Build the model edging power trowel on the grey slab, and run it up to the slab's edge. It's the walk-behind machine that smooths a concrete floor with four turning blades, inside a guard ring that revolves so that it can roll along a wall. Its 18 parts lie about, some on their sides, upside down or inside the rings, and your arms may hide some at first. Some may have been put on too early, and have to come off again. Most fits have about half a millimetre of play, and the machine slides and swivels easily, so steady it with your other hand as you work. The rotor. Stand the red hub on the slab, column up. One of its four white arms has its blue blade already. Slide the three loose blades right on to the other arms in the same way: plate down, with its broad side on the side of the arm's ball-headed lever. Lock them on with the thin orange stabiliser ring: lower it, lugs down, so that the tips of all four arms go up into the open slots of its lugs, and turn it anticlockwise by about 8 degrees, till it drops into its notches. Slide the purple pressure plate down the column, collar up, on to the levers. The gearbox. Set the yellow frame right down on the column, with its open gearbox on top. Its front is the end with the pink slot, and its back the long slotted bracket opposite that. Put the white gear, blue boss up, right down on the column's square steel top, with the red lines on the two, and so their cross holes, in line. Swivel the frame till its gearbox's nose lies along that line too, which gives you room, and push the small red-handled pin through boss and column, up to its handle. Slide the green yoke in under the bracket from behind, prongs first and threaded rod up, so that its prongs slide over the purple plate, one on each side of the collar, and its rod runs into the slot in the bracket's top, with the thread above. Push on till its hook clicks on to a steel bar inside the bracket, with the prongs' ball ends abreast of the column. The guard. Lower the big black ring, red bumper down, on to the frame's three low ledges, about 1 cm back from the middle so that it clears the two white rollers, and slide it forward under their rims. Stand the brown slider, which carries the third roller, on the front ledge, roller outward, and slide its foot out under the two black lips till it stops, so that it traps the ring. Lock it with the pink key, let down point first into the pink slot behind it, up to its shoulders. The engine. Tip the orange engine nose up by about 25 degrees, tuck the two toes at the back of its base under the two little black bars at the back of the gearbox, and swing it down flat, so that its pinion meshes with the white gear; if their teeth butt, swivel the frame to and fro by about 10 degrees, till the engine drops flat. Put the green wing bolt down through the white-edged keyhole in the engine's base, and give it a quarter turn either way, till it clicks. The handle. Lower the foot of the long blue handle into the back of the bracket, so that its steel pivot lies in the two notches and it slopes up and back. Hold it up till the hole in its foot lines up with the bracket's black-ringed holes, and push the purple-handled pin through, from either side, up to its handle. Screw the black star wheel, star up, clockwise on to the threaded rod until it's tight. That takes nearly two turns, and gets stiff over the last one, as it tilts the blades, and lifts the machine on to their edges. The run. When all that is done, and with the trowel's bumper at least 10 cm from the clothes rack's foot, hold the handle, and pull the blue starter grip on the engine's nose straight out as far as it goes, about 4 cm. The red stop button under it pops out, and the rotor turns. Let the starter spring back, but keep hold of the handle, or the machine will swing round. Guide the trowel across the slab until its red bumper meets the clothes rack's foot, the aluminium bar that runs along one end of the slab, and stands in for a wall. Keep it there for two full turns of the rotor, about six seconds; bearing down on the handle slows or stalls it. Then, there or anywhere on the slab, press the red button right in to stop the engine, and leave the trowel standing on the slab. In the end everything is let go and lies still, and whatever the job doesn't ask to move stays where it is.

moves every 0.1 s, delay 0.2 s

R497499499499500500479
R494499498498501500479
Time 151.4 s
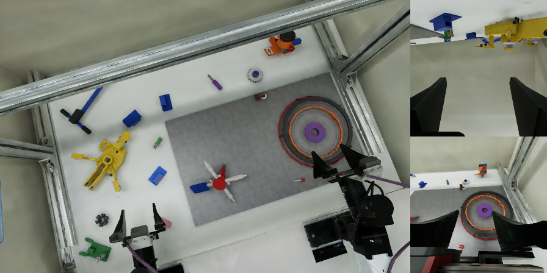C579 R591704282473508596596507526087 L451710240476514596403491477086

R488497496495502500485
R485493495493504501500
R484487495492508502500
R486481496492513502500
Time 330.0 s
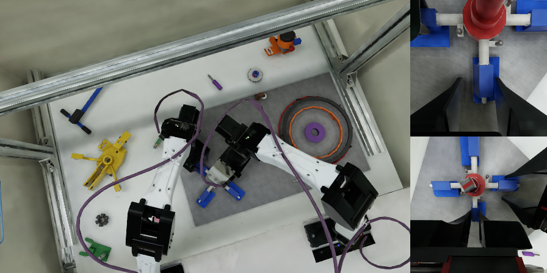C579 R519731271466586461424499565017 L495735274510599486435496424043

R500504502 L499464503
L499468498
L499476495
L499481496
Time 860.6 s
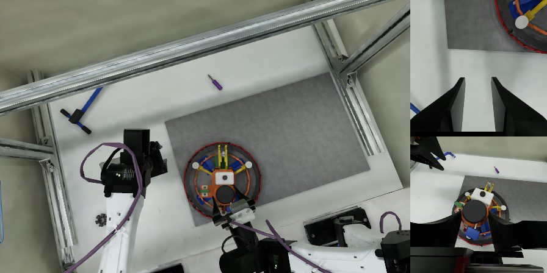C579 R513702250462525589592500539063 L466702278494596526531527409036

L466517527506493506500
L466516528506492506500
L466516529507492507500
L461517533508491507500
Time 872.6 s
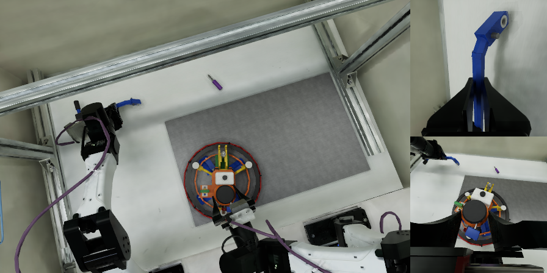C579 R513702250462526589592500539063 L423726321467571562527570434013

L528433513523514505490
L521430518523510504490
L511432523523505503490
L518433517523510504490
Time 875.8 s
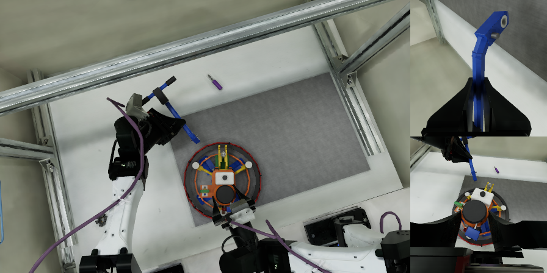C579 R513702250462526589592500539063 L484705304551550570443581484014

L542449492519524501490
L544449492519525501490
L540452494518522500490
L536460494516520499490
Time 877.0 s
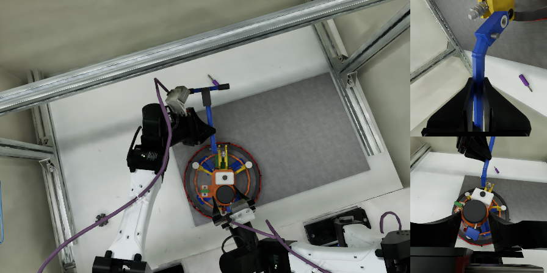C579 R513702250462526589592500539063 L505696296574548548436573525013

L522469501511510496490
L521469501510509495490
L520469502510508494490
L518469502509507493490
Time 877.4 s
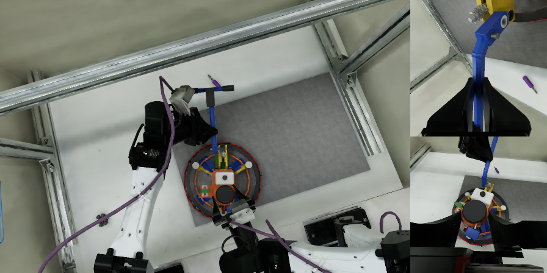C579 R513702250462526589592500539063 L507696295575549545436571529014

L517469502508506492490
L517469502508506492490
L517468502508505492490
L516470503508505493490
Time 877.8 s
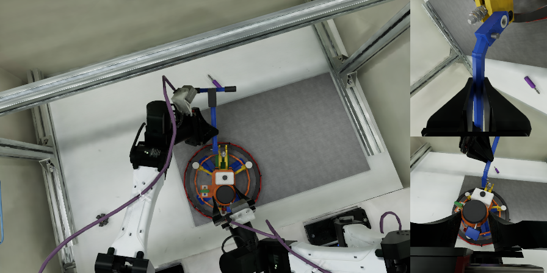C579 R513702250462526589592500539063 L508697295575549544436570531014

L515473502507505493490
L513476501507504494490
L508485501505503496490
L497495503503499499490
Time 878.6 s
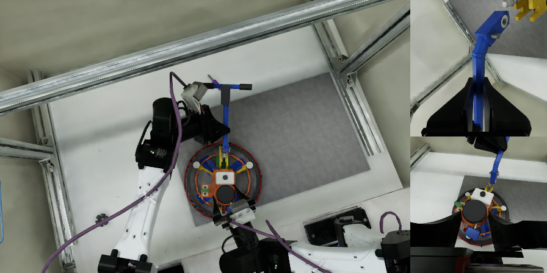C579 R513702250462525589592500539063 L515688295583539540446574541014

L493504502500497503490
L495503501500498502490
L498503499
L498502498
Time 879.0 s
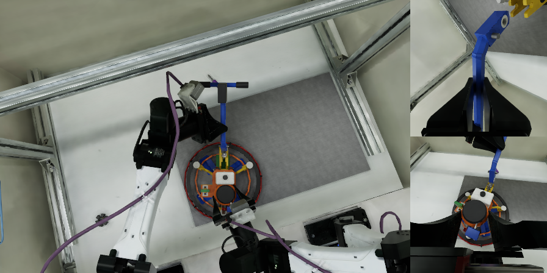C579 R513702250462525589592500539063 L513688296582539542444573540014

L499502498
L500501498
hold
hold
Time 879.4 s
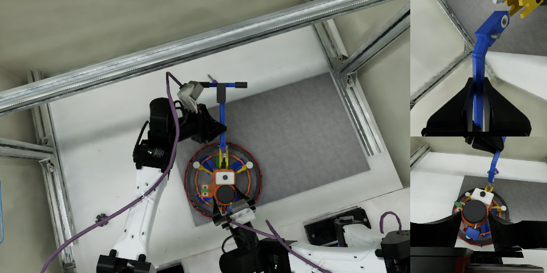C579 R513702250462525589592500539063 L513689296581540543443572539014

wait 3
L500500499
L499500499501499499490
L499501499
L498500500503497498490
L498498503504497497490
L498497504505496497490
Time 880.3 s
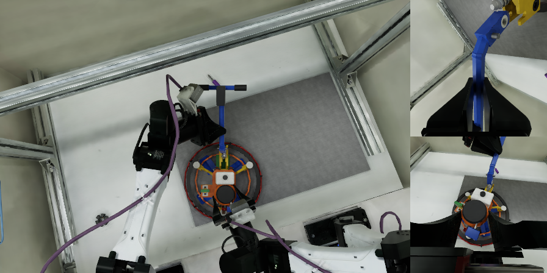C579 R513702250462525589592500539063 L512690294581541542443572539014

L499496506505496496490
L499496506505496496490
L499495506505496496490
L498495507505496496490
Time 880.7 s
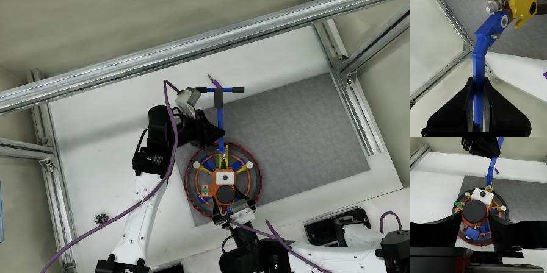C579 R513702250462525589592500539063 L512692293580539545443573539014

L498494507505496496490
L498494507505496496490
L498494507505496497490
L498493507505496497490
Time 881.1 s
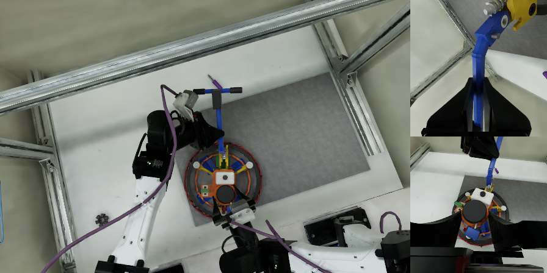C579 R513702250462525589592500539063 L511692293580536548444573539014

L499493507505497498490
L499493506504498498490
L500494506503498498490
L500495506502498498490
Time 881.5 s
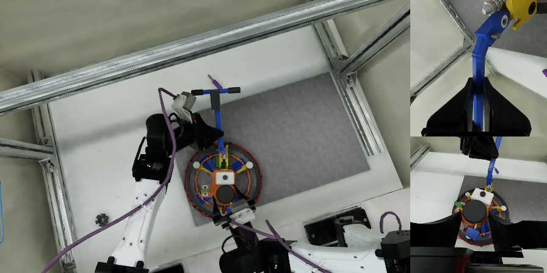C579 R513702250462525589592500539063 L511692293580534550444573539014

L500496505
L500497503
L499499502
hold
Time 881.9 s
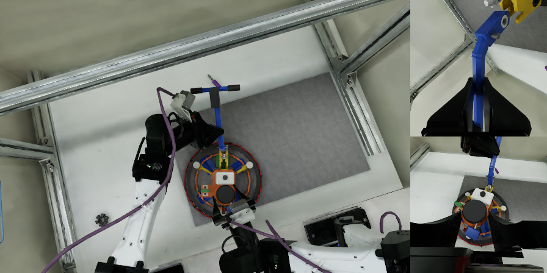C579 R513702250462525589592500539063 L511691295579531552445573540014

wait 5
L502502499
L503504499500501501490
L505506499
L506507499
L506509499501502501490
L504510499
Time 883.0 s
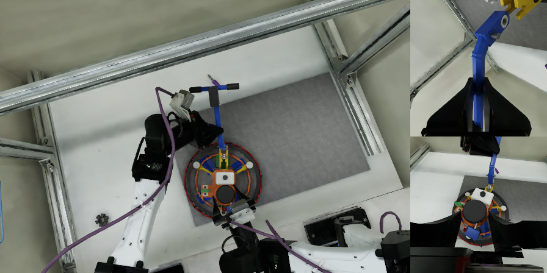C579 R513702250462525589592500539063 L511690295579531553445573540014

L504511499
L504511500
L504510500
L504509500
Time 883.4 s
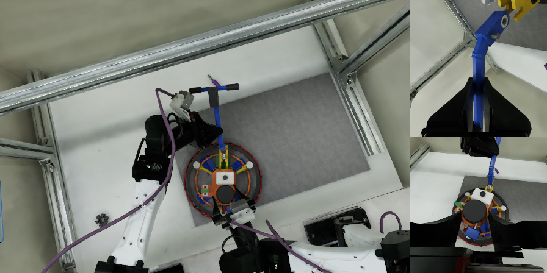C579 R513702250462525589592500539063 L511691295579531553445573540014

L504509500
L504510499
L504510499
L504509499
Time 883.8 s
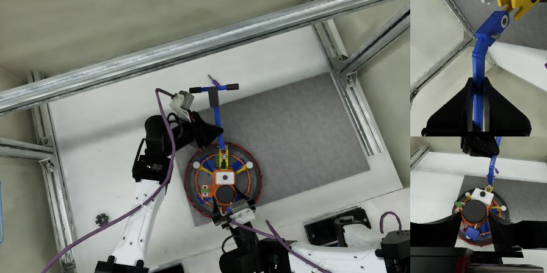C579 R513702250462525589592500539063 L511691295579530553445573541014

L504508500
L504507500
L503506500
L501502500
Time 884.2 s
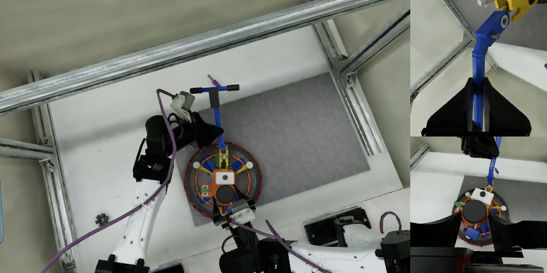C579 R513702250462525589592500539063 L511693295579531553444572541014

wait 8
L501500499499500501490
hold
L501501499498500502490
L501501499498500503490
L502502499498500504490
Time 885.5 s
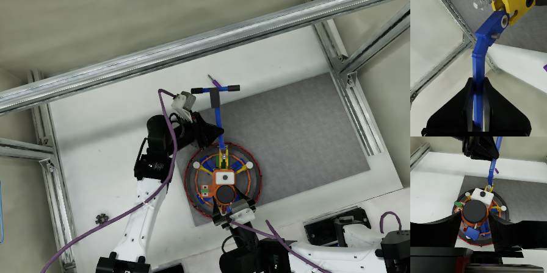C579 R513702250462525589592500539063 L511693295579531553444572542014

L501502499498499505490
L502501500499499505490
L502499502500499506490
L502500502500499506490
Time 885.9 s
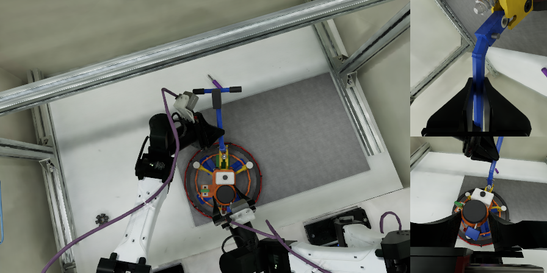C579 R513702250462525589592500539063 L512694295578535551442571540014

L502500502500499506490
L502500502500498506490
L502500502501498506490
L503502502501498507490
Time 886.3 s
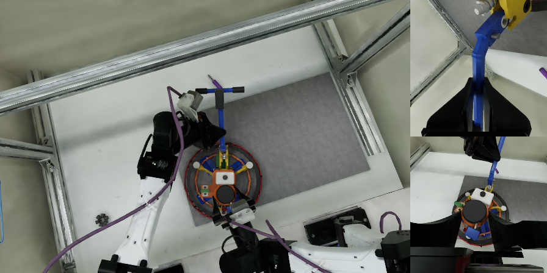C579 R513702250462525589592500539063 L513694295576539551438568540014

L504502502501499508490
L504504502501499508490
L504505503501499507490
L502506503501498505490
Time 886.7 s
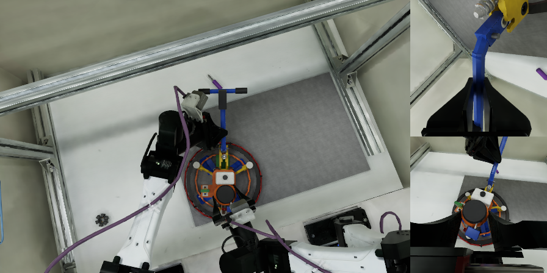C579 R513702250462525589592500539063 L514695294573545551434564539014

L501505504502498504490
L500503504502499502490
L500503504
L499504504
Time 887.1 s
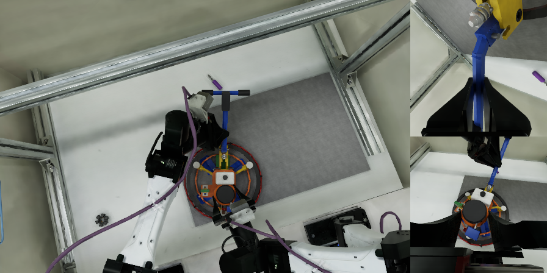C579 R513702250462525589592500539063 L515698294571549551430560539014

L499502504
L499500503
L499498503
L499498503
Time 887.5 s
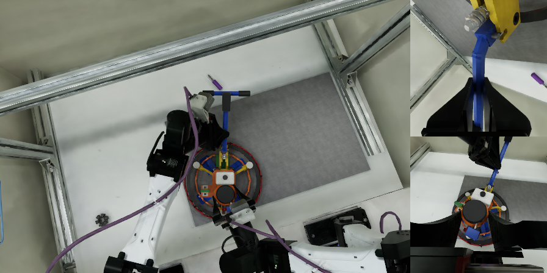C579 R513702250462525589592500539063 L515700294570550550430560539014

L499498503
L499498503503499500490
L499498503
L499498503
L499497503
L499497502
L499497502
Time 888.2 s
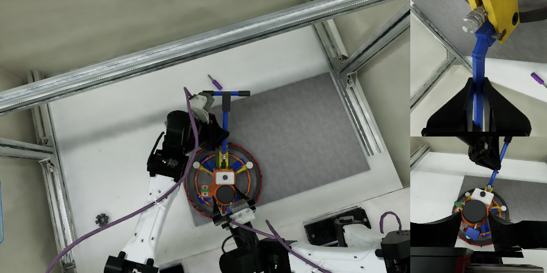C579 R513702250462525589592500539063 L515700294570550551430559539014

L499497502
L499496502
L499497502
L499498500
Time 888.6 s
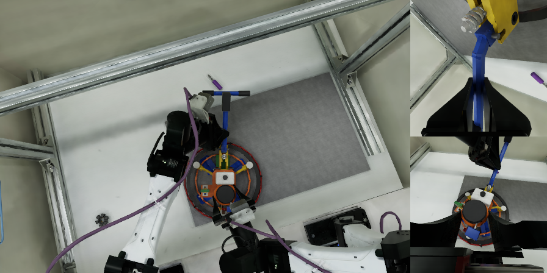C579 R513702250462525589592500539063 L515700295570549552430559540014

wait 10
L499500499
L499501500
L498503500499499499490
L497505501
L497507501
L498508501
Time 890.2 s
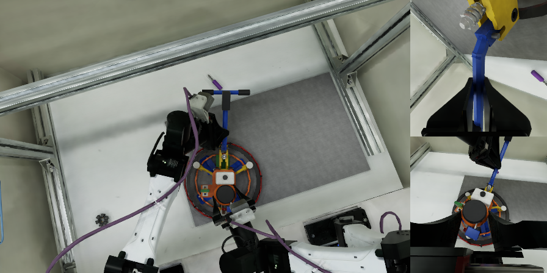C579 R513702250462525589592500539063 L515700295570549552429559540014

L500508501
L500508501
L500507501
L499507501
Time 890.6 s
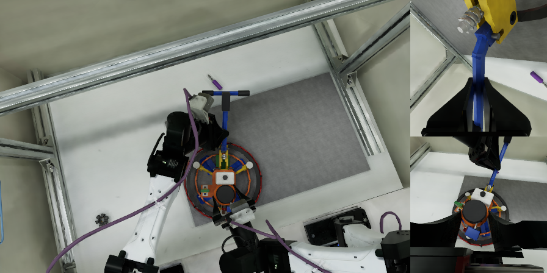C579 R513702250462525589592500539063 L515701295570549552429559540014

L500507501
L500507501
L500506500
L500506500
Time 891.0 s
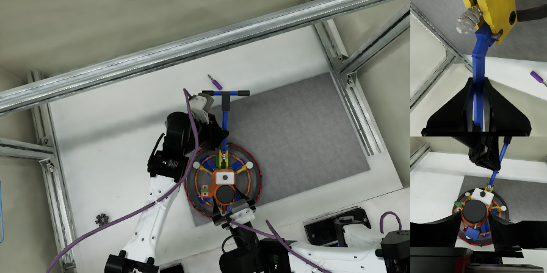C579 R513702250462525589592500539063 L515701295570548553430559540014

L500505500
L500505500
L500505500
L500504500
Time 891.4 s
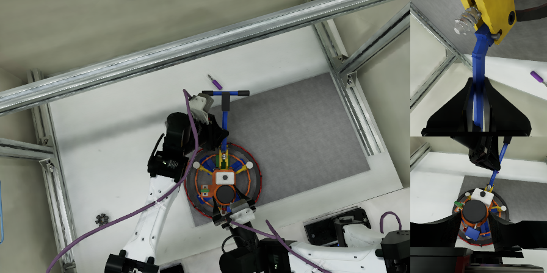C579 R513702250462525589592500539063 L515701295570548553430559540014

L500504500
L500503499
hold
hold
hold
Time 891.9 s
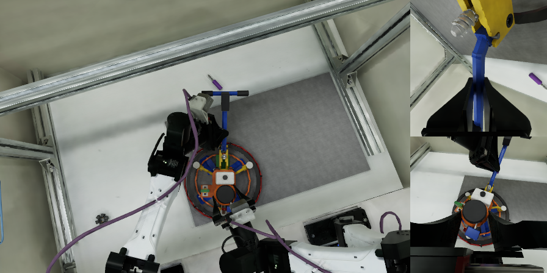C579 R513702250462525589592500539063 L515703295570548553430559539014

R501500501500498500490 L497500499500498500490
R502500501500495500490 L494500499500495500490
R503500501500491500490 L488501499500491500490
R504499502500488500490 L484499498500488500490
R504500501501486499490 L481499497500485501490
R505500501501485498490 L479498496500483501490
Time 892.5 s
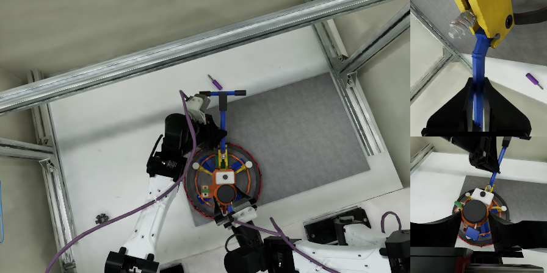C579 R514702250458526587590502543063 L513704296569547555429560536014

R504500500502484498490 L479498495500483501490
R504500500502483498490 L478499495500482502490
R504500501502484499490 L479498495500482502490
R504500502502485499490 L480498495500483502490
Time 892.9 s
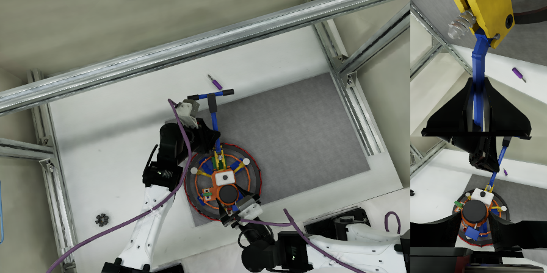C579 R515702250445526579583502556063 L508704295560547565425561526014

R503500502502488499490 L483498497500486502490
R502500502502490499490 L484498497500488502490
R502500502502491499490 L486497497500488502490
R503500503502491499490 L486497496501488502490
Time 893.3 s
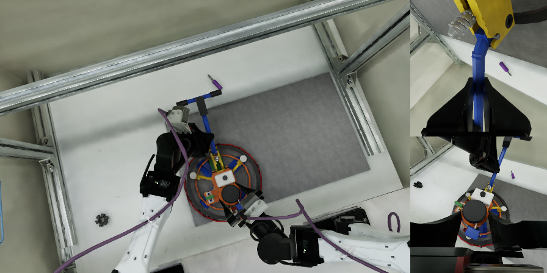C579 R516702250434526571574502568063 L503704293551548572422561515014

R503500503501493499490 L487497497501489502490
R503500503501493499490 L488497496501490502490
R503500503501492499490 L488496496501490502490
R503500502501494499490 L490496496501491502490
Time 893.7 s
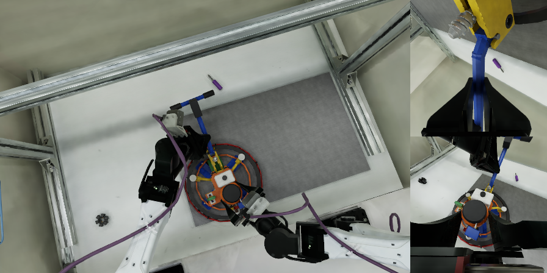C579 R517702250429526565568501573063 L501704293545548575421561508014

R502500502502496500490 L493496497501493502490
L495496498501495503490
R501500502 L497496499501497503490
R501500502 L497495499502497503490
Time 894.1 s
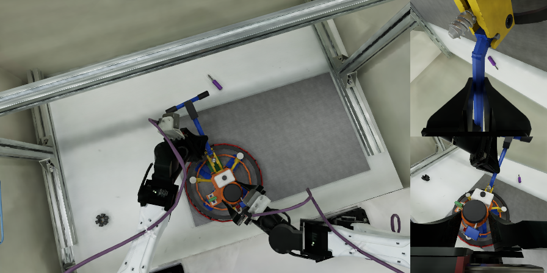C579 R517702250425526561564501577063 L499704292541548577421562503014

R501500502 L497495499502497503490
R501500502 L498495498501498503490
R501500502 L498496499
R501500502 L498497500
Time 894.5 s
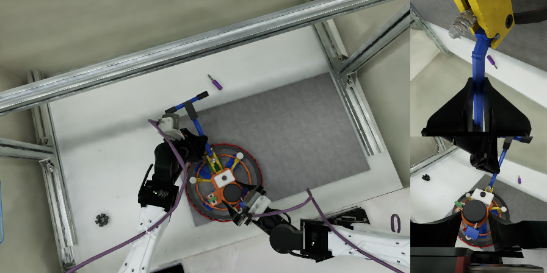C579 R517702250425525561563500578063 L498704292539548578421561502014

R501500502 L499497500
R501500502 L500497500
R501500502 L500497500
R501500502 L500498500
